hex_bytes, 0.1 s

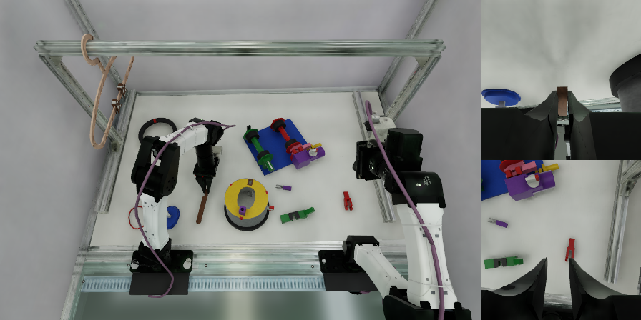R 314 698 390, -8 67 74, 99 -1 11, 26. L -156 925 426, -1 96 -28, 98 -4 -17, 10. Camera 969, -3 86 51, 100 4 0

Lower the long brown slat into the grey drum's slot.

800800800800800800B5078C8D36F27208CC922FFF
